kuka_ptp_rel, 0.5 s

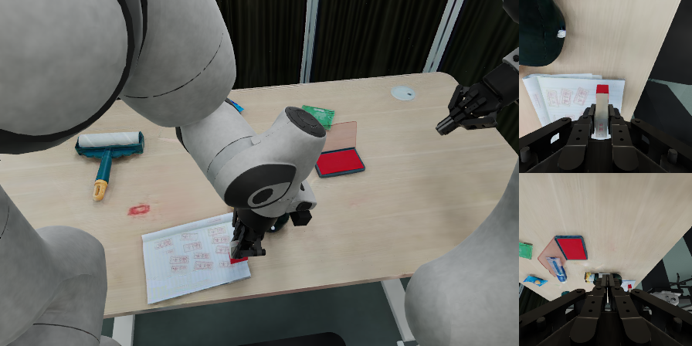R joints -5 22 -31 -114 41 93 -17, 460 -398 192, -10 70 -71, -99 -14 0, 2. L joints -86 2 44 -157 19 141 -26, 265 61 74, -4 34 -94, -98 -22 -3, 14. Camera -138 40 740, 67 -4 -74, -7 -100 -1

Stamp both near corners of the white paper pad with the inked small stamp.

R: GRIP(0.3)
L: PTP_REL {A1 -0.01, A2 4.07, A3 -0.35, A4 -0.53, A5 -2.89, A6 4.32, A7 2.11}
L: GRIP(0.0)
